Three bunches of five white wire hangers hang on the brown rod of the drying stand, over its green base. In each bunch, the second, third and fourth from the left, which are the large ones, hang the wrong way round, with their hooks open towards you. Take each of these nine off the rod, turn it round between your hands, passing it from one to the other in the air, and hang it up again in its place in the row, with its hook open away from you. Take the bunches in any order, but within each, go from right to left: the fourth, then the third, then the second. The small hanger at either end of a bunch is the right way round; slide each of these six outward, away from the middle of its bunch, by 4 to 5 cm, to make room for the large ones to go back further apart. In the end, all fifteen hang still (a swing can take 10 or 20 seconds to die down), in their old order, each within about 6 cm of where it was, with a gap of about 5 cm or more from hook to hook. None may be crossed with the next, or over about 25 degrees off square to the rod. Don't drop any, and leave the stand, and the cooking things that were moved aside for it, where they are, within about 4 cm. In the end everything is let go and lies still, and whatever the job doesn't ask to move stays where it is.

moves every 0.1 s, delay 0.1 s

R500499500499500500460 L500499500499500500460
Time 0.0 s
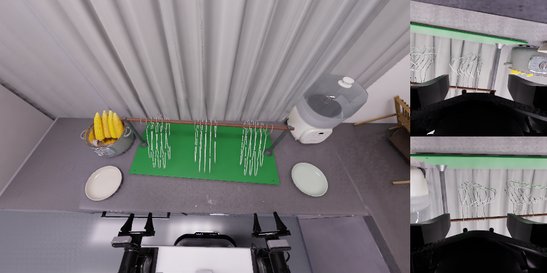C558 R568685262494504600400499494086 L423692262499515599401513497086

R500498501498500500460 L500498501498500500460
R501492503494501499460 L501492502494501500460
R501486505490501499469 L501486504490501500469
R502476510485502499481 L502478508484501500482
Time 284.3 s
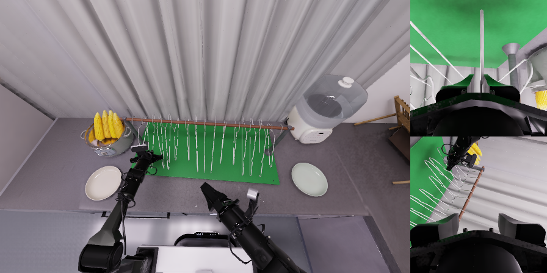C558 R502610275439524575467406503060 L422682340490561578401499487013

L500500497
L501492493
L501486489
L500475483
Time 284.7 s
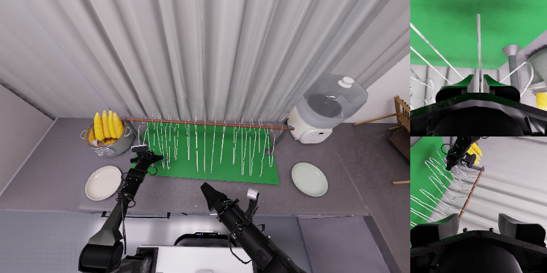C558 R502610275439524575467406503060 L422682339490562578401500487013

L500465479501500501500
L499460474503500503508
L499458470504501504508
L501471462501501502500
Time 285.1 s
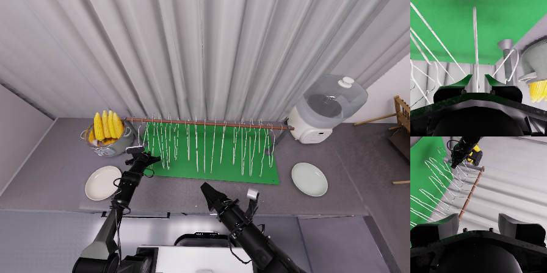C558 R502610275439524575467406503060 L422670332489560579401499487020

L502486455497500501500
L503497453495500500500
L504499454495500499500
L504499461496500499539
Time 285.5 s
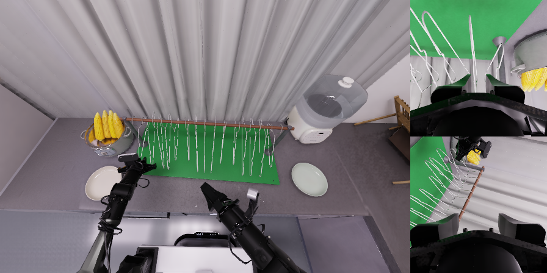C558 R502610275439524575467406503060 L422664317488560579401498487021

L503500467497500499539
L503502477497500499525
L502505485497500499506
L503507493497500500500
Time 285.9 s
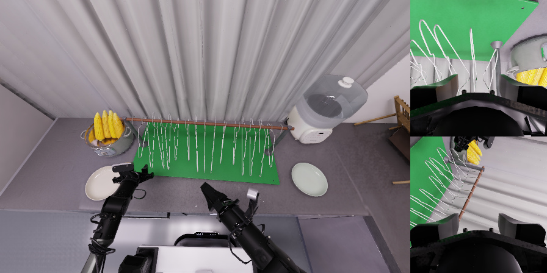C558 R502610275439524575467406503060 L422661308489560579401499487059

L503508497497500500500
L502509499497500501500
L501509500496500501500
L501508500496500501500
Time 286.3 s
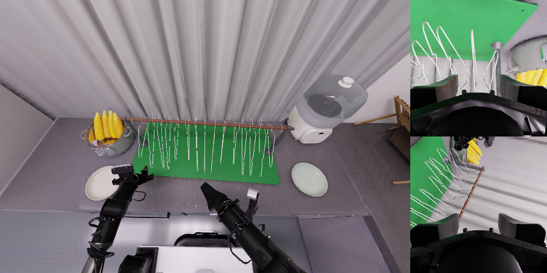C558 R502610275439524575467406503060 L422661307490560579401500487059

L501508501497500501500
L501506502
L501505502
L500504502
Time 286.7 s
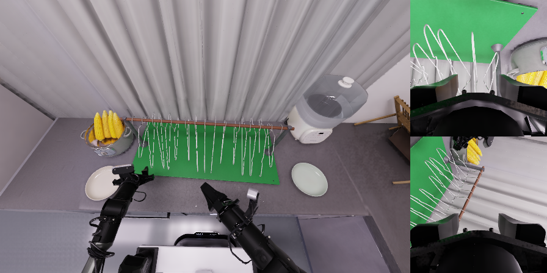C558 R502610275439524575467406503060 L423662307490562578401500487059

L500503501
hold
hold
hold
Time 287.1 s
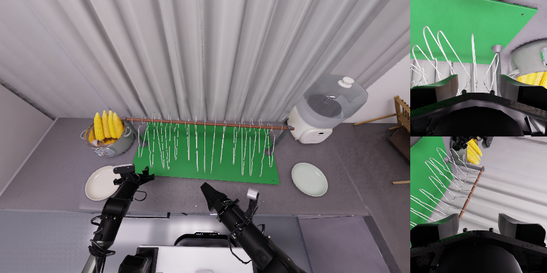C558 R502610275439524575467406503060 L423663307489562578401499487059

hold
hold
hold
hold
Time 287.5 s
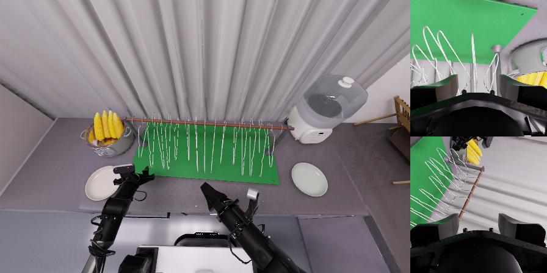C558 R502610275439524575467406503060 L423663307489562578401499487059

hold
hold
hold
hold
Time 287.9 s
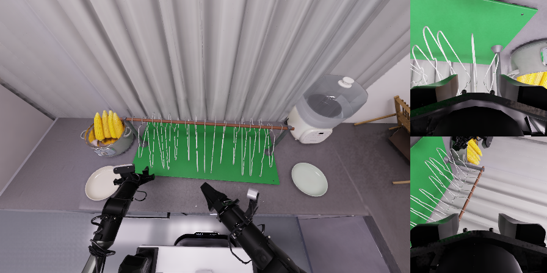C558 R502610275439524575467406503060 L423663307489562578401499487059

hold
hold
hold
hold
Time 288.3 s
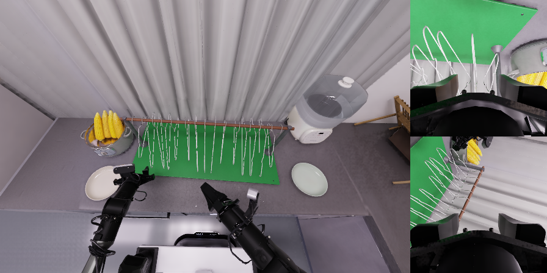C558 R502610275439524575467406503060 L423663307489562578401499487059

done
